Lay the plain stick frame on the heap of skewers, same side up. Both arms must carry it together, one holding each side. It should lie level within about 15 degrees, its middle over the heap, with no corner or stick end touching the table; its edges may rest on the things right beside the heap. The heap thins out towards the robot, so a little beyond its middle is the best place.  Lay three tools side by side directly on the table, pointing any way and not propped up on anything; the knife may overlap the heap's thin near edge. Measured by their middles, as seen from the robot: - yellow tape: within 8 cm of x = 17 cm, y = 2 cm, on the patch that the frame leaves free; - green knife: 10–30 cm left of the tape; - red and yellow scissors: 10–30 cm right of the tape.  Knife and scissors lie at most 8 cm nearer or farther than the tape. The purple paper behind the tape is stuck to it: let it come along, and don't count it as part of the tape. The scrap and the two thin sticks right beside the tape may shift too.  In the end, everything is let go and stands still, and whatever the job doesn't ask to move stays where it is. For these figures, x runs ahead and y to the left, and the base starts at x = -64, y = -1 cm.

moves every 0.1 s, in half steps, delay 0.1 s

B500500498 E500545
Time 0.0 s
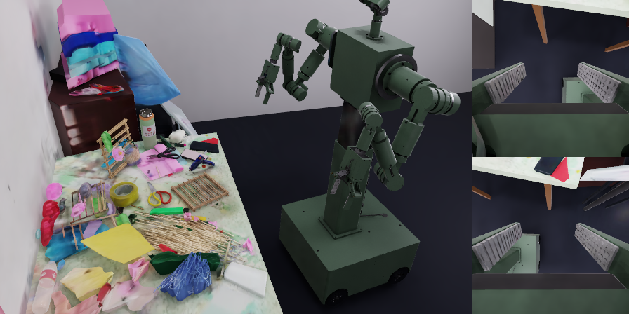C535 R534769772473595488461501592087e577756798 L598769564476596489465501594087e651751580 E500544

E500545
E500518
hold
hold
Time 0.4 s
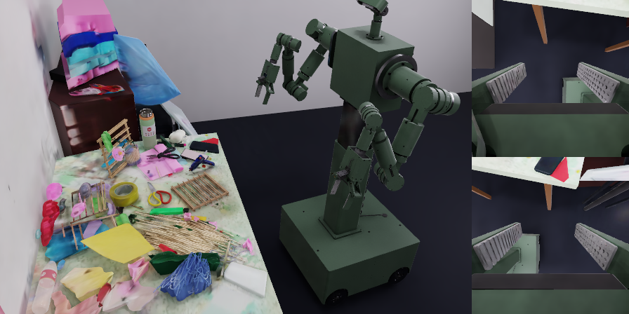C535 R534769772473595488461501592087e576756798 L598769564476596489465501594086e651751580 E500552

B505500499
B510501499
B515501500
B518502500
B520502500
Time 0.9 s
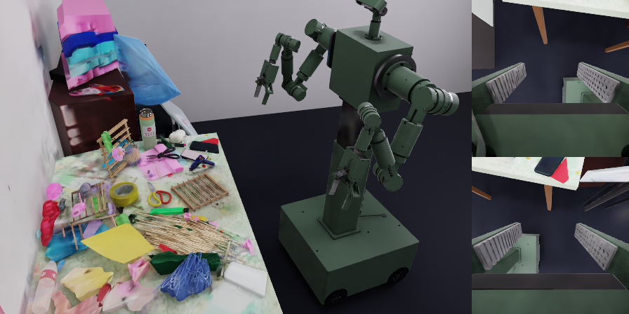C535 R532769771473595488461501592087e575756797 L596769564476596489465501594086e649751579 E500552

B520502499
B520503500
B520503500
B519503500
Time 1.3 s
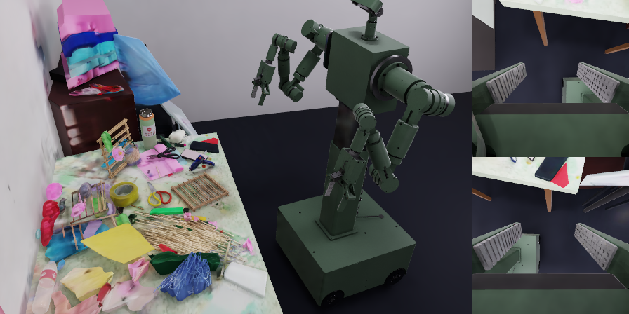C535 R528769769473595488461501592087e570756795 L591769561476596489465501594086e644751577 E500552

B519503499
B519502499
B519502500
B520502500
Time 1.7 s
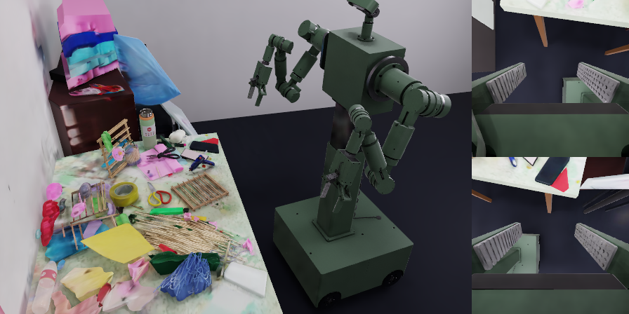C535 R523769767473595488461501592087e566756793 L587769559476596489465501594086e640751575 E500552

B520503499
B520503499
B519503499
B519503500
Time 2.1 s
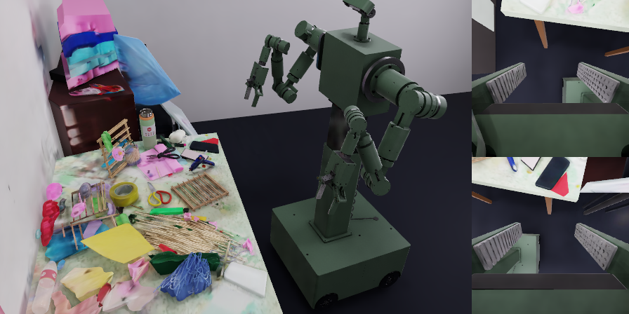C535 R519769765473595488462501592087e561756791 L582769557476596489465501594086e635751573 E500552

B519503500
B519503499
B520503499
B520502500
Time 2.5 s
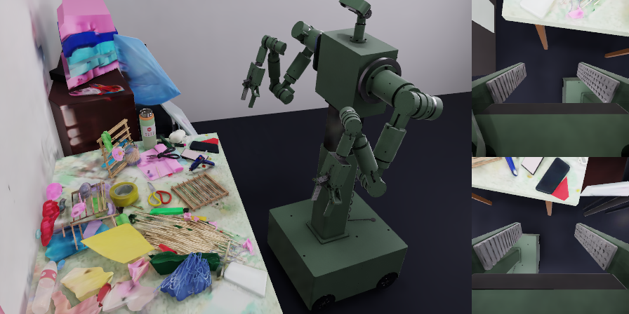C535 R514769763473595488462501592087e557756789 L578769555476596489465501594086e631751570 E500552

B520502500
B520502499
B519503499
B519503499
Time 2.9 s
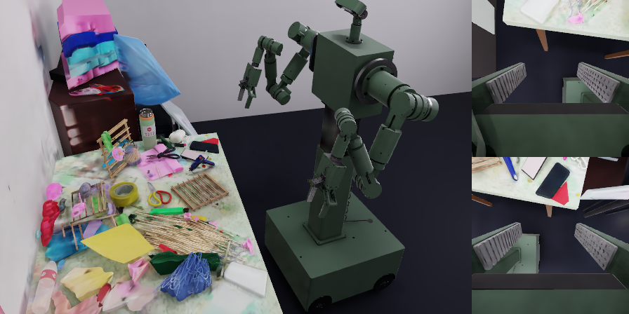C535 R510769761473595488462501592087e553756786 L573769553476596490465501594086e626751568 E500552

B519503500
B519503500
B520503499
B520502499
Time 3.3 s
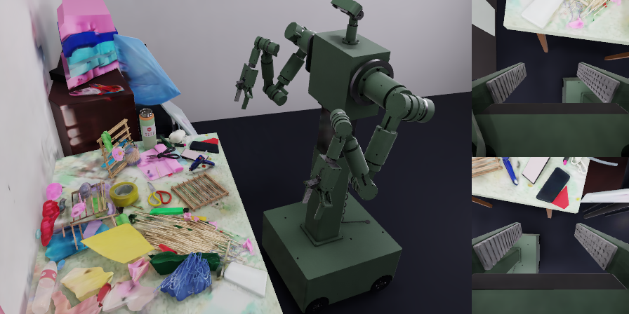C535 R505769759473595488462501592087e548756784 L569769551476596490465501594086e622751566 E500552

B520502500
B520502500
B519503499
B519503499
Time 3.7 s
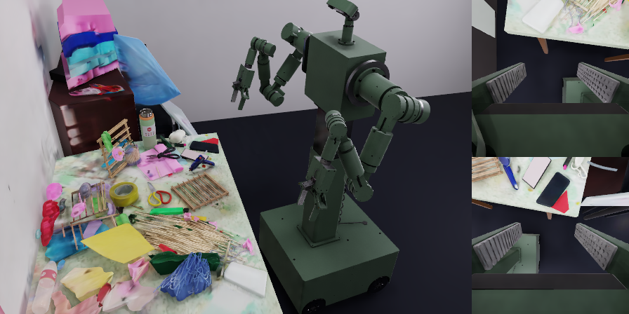C535 R501769757473595488462501592087e544756782 L564769549476596490465501594086e617751564 E500552

B519503499
B519503500
B519503500
B520503499
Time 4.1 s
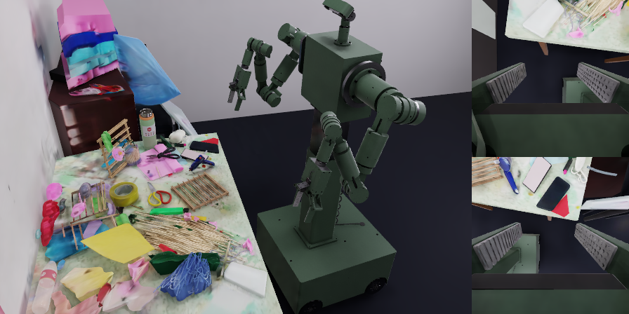C535 R497769755473595488462501592087e539756780 L559769546476596490466501594086e613751562 E500552

B520503499
B520502499
B520502500
B519502500
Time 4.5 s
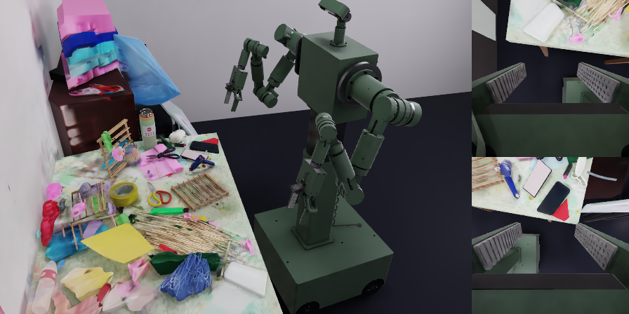C535 R492769752473595488462501592087e535756778 L555769544476596490466501594086e608751559 E500552

B519503499
B519503500
B519503500
B519503499
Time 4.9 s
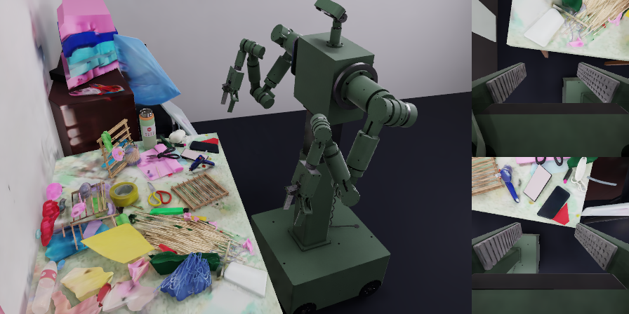C535 R488769750473595488462501592087e531756776 L550769542476596490466501594086e603751557 E500552

B520503499
B520503499
B520502499
B520502500
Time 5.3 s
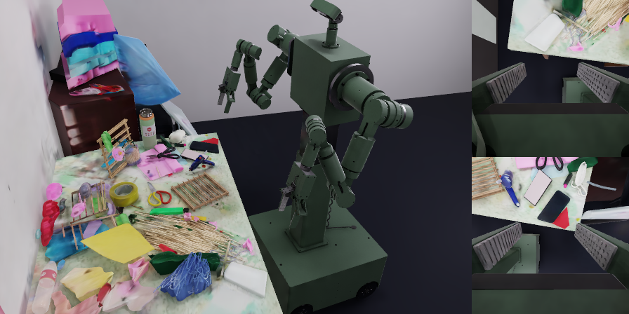C535 R483769748473595488462501593087e526756774 L546769540476596490466501594086e599751555 E500552

B519502500
B519503499
B519503499
B519503500
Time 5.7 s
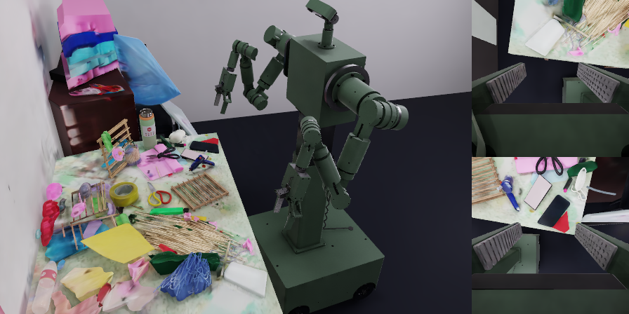C535 R479769746473595488462501593087e522756772 L541769538476596490466501594086e594751553 E500552

B519503500
B520503499
B520503499
B520502499
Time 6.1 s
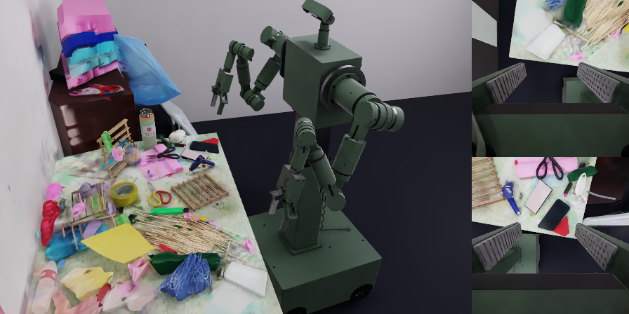C535 R474769744473595488462501593087e517756769 L537769536476596490466501594086e590751551 E500552

B520502500
B519502500
B519503499
B519503499
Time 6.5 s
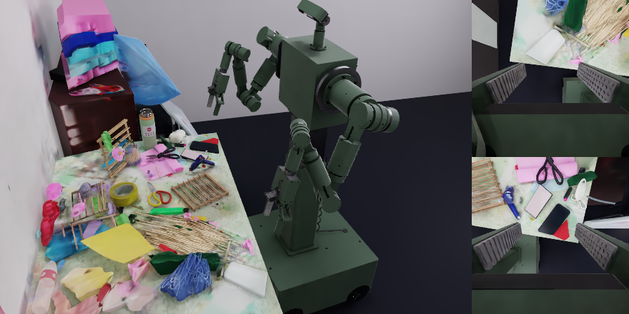C535 R470769742473595488462501593087e513756767 L532769534476596490466501594086e585751549 E500552

B519503500
B519503500
B520503499
B520503499
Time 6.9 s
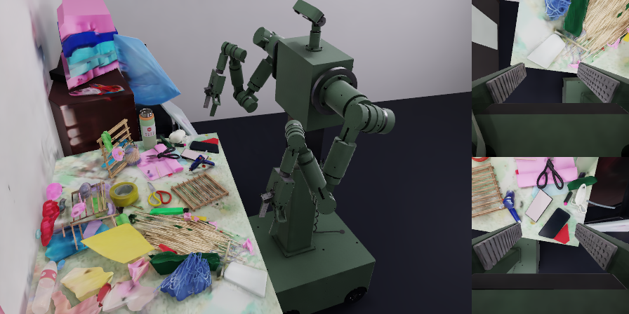C535 R466769740473595488462501593087e508756765 L527769531476596490466501594086e581751546 E500552

B520503500
B520502499
B519502499
B519502500
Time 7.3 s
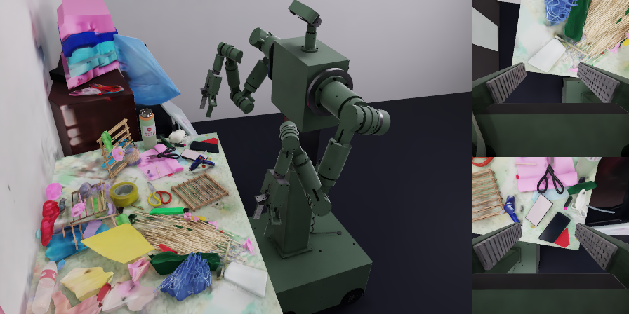C535 R461769738473595488462501593087e504756763 L523769529476596490466501594086e576751544 E500552

B519503499
B519503499
B519503499
B520503500
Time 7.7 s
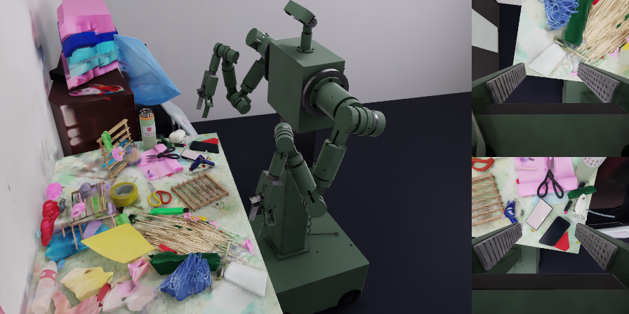C535 R457769736473595488462501593087e500756761 L518769527476596490466501594086e571751542 E500552

B520503500
B520503499
B520502499
B519502500
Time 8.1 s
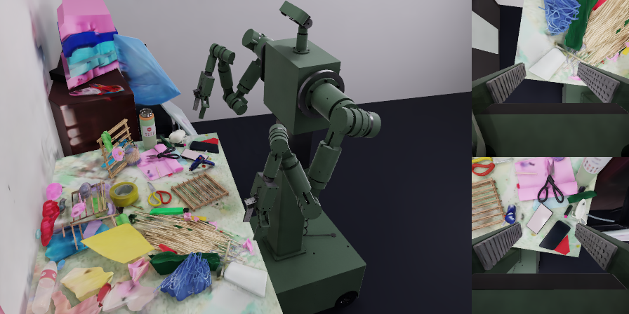C535 R452769734473595488463501593087e495756759 L514769525476596490466501594086e567751540 E500552

B519502500
B519503499
B519503499
B519503500
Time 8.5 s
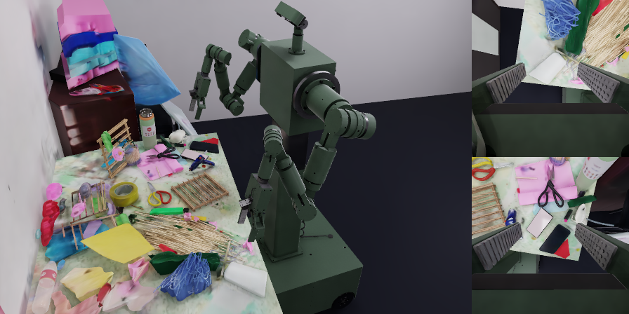C535 R448769732473595488463501593087e491756757 L509769523476596490466501594086e562751538 E500552

B520503500
B520503499
B520503499
B520502499
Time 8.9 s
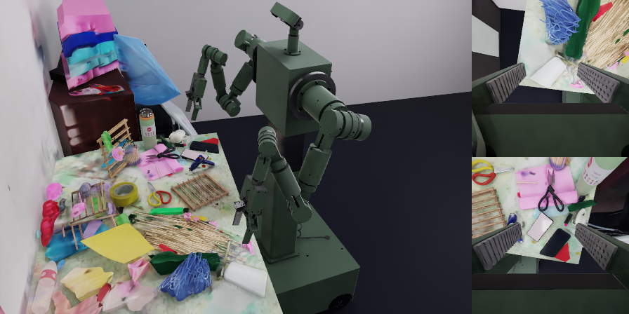C535 R443769730473595488463501593087e486756755 L504769521476596490466501594086e558751536 E500552

B519502499
B519502500
B519503500
B519503499
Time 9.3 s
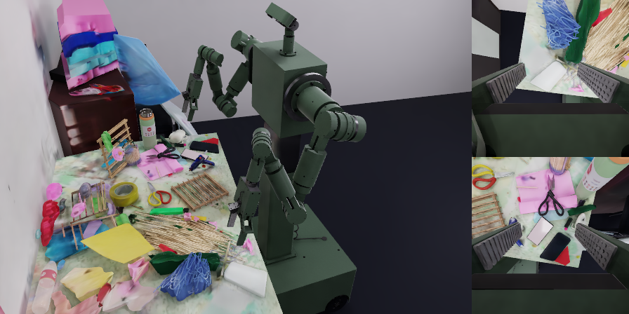C535 R439769728473595488463501593087e482756753 L500769519476596490466501594086e553751534 E500552

B519503499
B520503500
B520503500
B520503499
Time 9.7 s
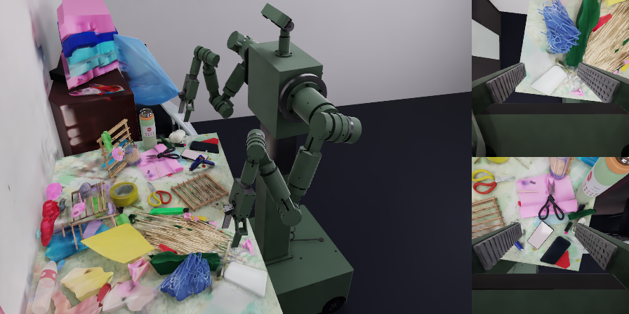C535 R434769726473595488463501593087e478756751 L495769517476596490466501594086e548751531 E500552

B519503499
B519502499
B519502500
B519502500
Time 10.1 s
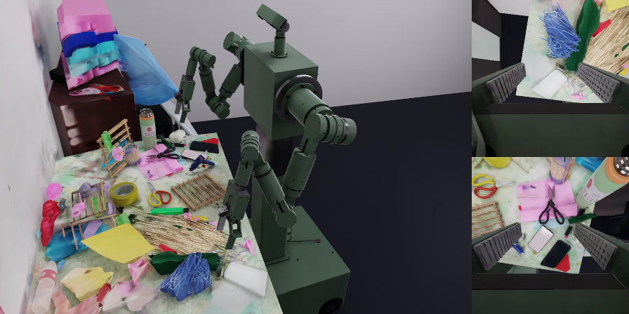C535 R430769723473595488463501593087e473756748 L491769515476596490467501594086e544751529 E500552

B515502500
B510502499
B505502499
hold
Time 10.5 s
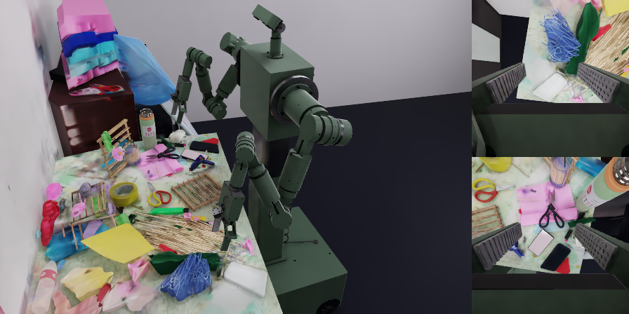C535 R427769722473595488463501593087e470756747 L487769513476596490467501594086e540751528 E500552

hold
hold
L494502504e497500503
L478510519503500499500e492500510
L455524541505502498500e486500520
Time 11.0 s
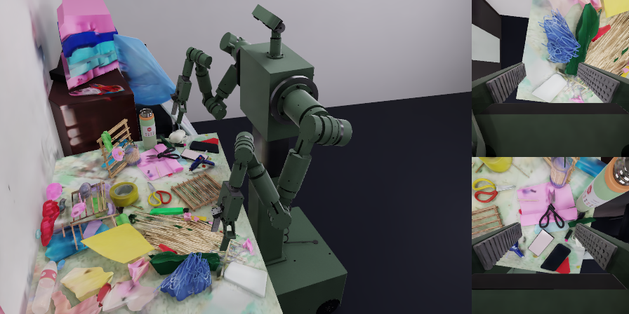C535 R427769722473595488463501593087e470756747 L486769514476597490467501594086e540751529 E500552

L435534559508504496500e481500529
L424542578508504496500e475500538
L412548598508504496500e472498547
L407556617506506496500e467496554
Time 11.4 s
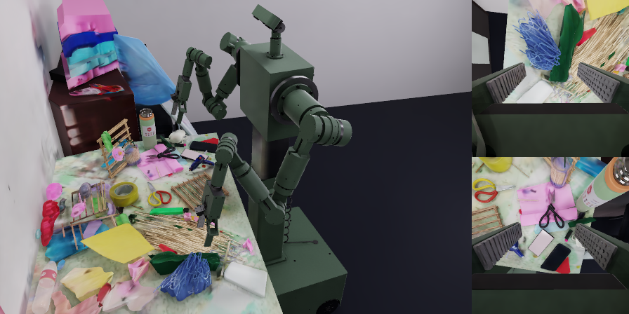C535 R427769722473595488463501593087e470756747 L470778529478597496469497595086e535751535 E500552

L407558630503508499500e468494558
L410558644502510501500e466490562
L418556651500510500500e465486564
L426552654497512503500e465482564
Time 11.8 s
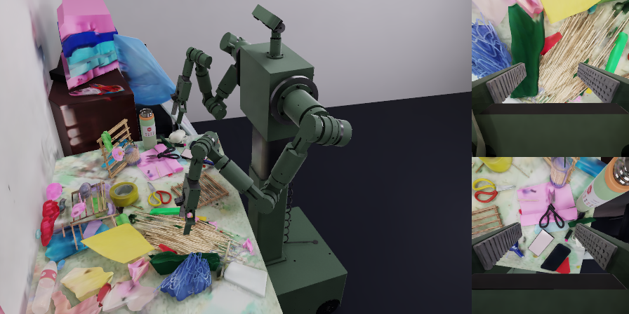C535 R427769722473595488463501593087e470756747 L450791558478598499475495597086e528750548 E500552

L433544652495512507500e470480563
L444538645495512509500e473478562
L453530632494512511500e477478556
L461522616494512511500e481478551
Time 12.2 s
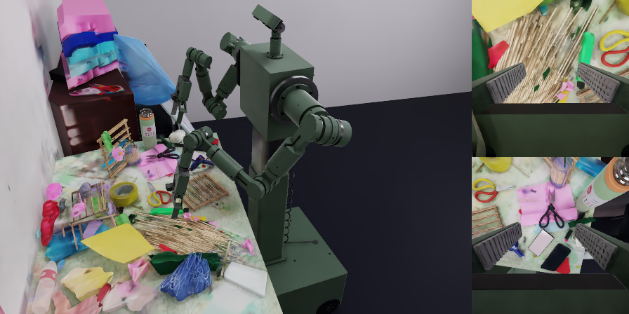C535 R427769722473595488463501593087e470756747 L436800591473596498484497599086e522745561 E500552

L469516601497512509500e483478545
L476510581497510509500e489482536
L483506558497506507500e492486527
L490504533499504504500e494490515
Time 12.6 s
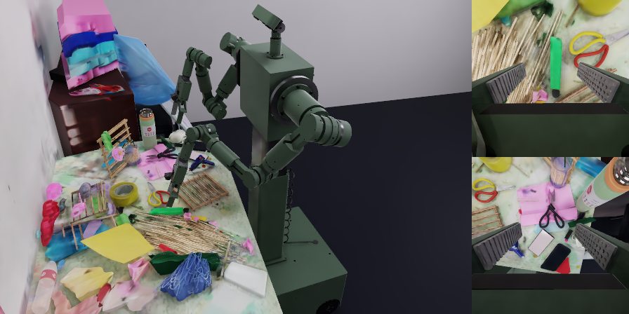C535 R427769722472595488463501593087e470756747 L429804611465594498492499600086e518741570 E500552

L496500511e498496506
hold
hold
hold
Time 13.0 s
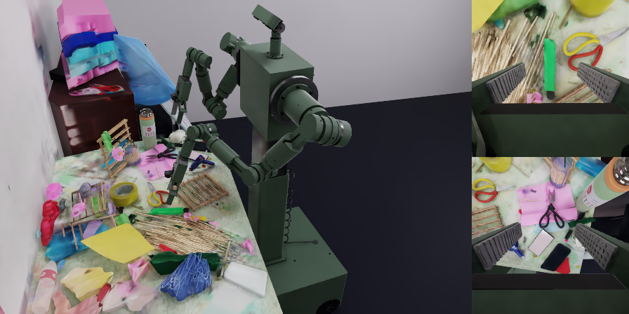C535 R427769722472595488463501593087e470756747 L428804613464593498493500600086e518740572 E500552

hold
L501512498500500500486
L501522498500500500486
L501526498500500500477
L499526497500500500491e515510512
L500526496500500500483e518512515
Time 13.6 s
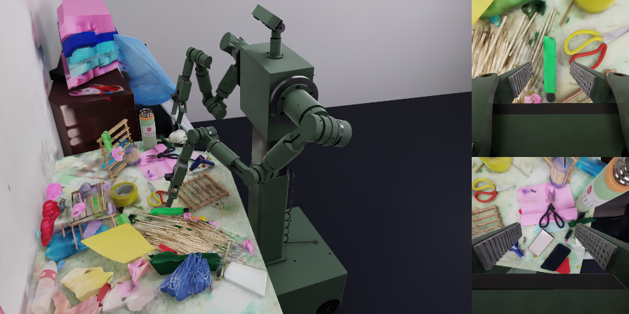C535 R427769722472595488463501593087e470756747 L428808613464593498493500600063e519741572 E500552

L503526499500500500488
L501528498500500500489
L501526498
L501524498
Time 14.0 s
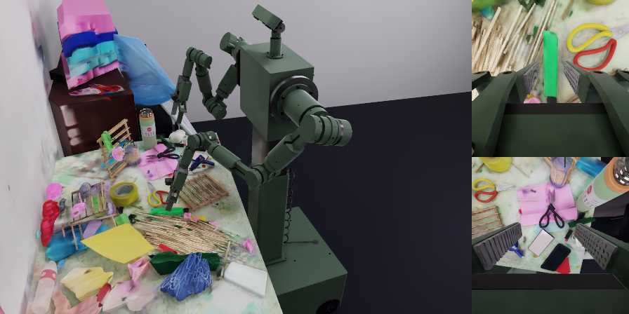C535 R427769722472595488463501593087e470756747 L428814613464593498494500600045e521743573 E500552

L500522500
L500518500e510504512
L503514499e510504512
L504512501
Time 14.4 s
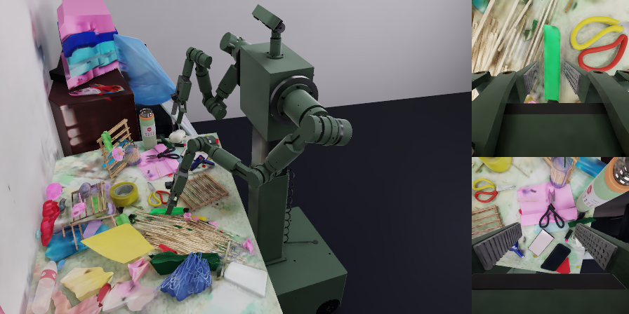C535 R427769722472595488463501593087e470756747 L428818612464593498493500600045e522744574 E500552

L500508500
L500504500500500500460
L500500500500500500460
L500500500500500500467
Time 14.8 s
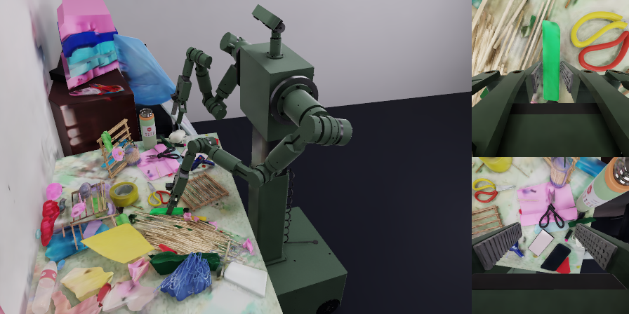C535 R427769722472595488463501593087e470756747 L428820613464593498494500600031e523744574 E500552

L500500500500500500470
L500500500500500500470
L500500500500500500470
L500482500
L500462500
L499456502
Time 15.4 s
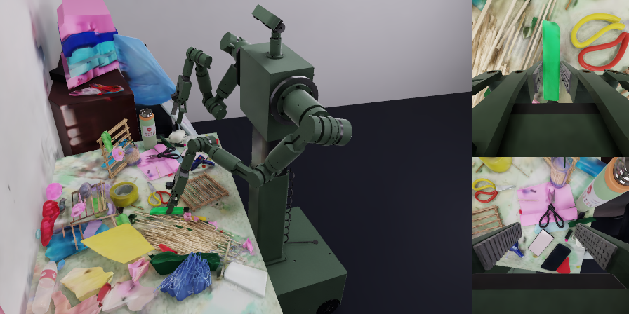C535 R427769722473595488463501593087e470756747 L428817612464593498493500600030e523744574 E500552

L499456502
L509454499500502500490
L515452499500504500490
L540454496500514500490
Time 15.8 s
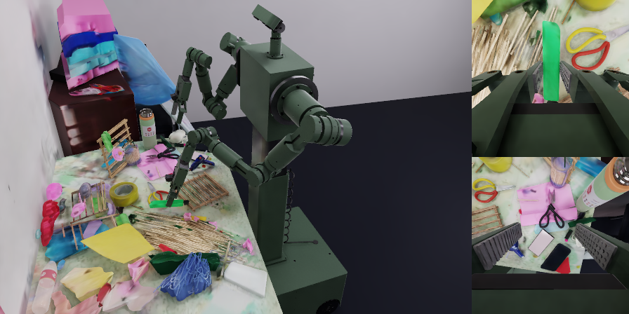C535 R427769722473595488463501593087e470756747 L429807612464593498494500600030e523744574 E500552

L560452493499522502490
L538476495500512500490
L509496499e510504508
Le507502511
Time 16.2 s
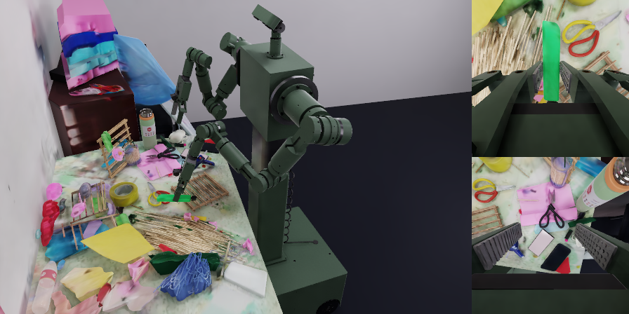C535 R427769722472595488463501593087e470756747 L437800611464593501504500600030e526748572 E500552

hold
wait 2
L502502501e504502501
L508504501500506500490e508504501
L518506503499512497490e513508500
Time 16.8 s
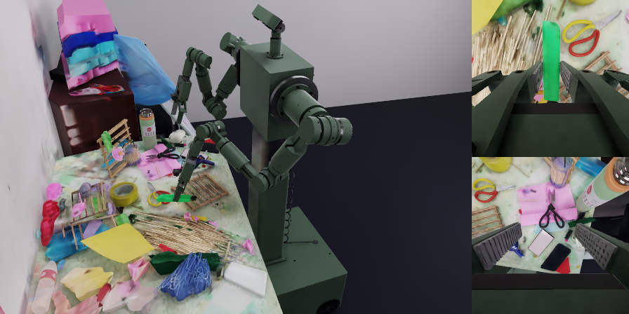C535 R427769722472595488463501593087e470756747 L438800611464593502505500600030e528748573 E500552

L527508502500516496490e516510502
L533510504500520496490e523514502
L540514502500524496490e528516504
L547514500500528494490e535518504
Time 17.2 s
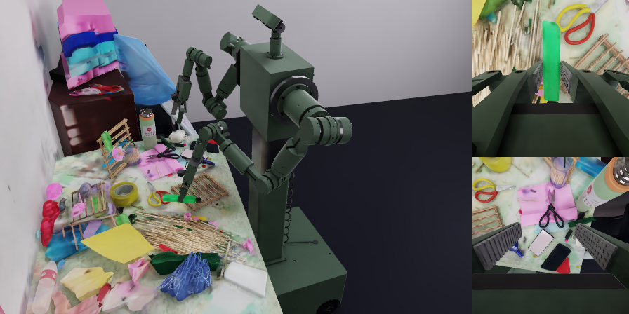C535 R427769722472595488463501593087e470756747 L444802612467594506519501598030e532751573 E500552

L551514500500532494490e535518504
L556514499500534496490e541520505
L560516499500534496490e545520506
L563514496501538496490e547520505
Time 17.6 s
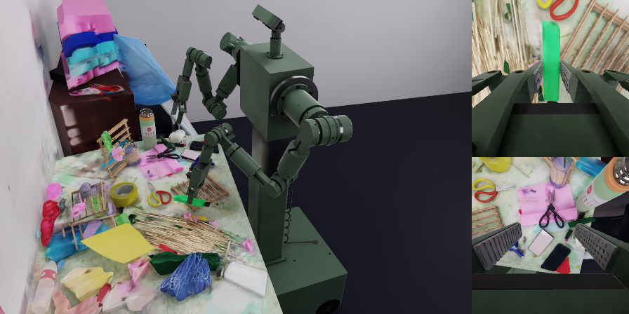C535 R427769722472595488463501593087e470756747 L454804612472595512541500591030e539755574 E500552

L564512494503538497490e549518505
L569514493503538497490e551518506
L569512492503538499490e554516505
L568510489502536501490e554514505
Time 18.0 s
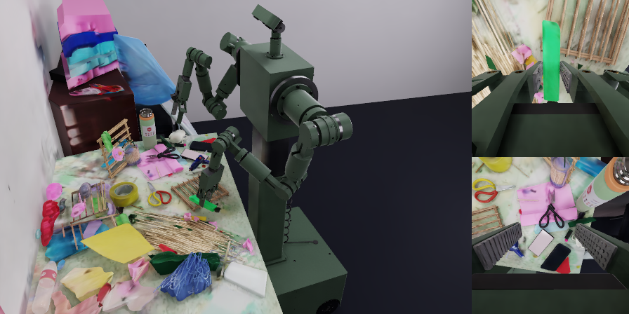C535 R427769722472595488463501593087e470756747 L470807611480596522569498572030e551759575 E500552

L568508489504536501490e553512507
L564506490504536501490e548508507
L562506487504532501490e547506505
L558504487503530503490e545506504
